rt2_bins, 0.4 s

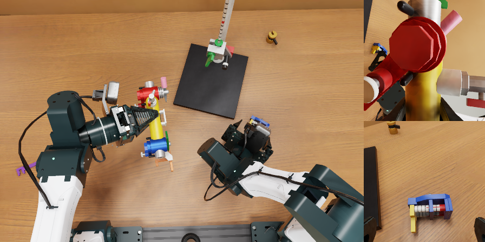R 284 -174 74, 76 -51 -41, -58 -81 -5, 90. L 264 99 283, 35 -91 -24, -2 -26 97, 28. Camera 34 43 928, 32 -1 -95, -3 -100 0

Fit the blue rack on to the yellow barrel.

0 133 123 120 126 129 130 26 128 128 128 128 128 128 255
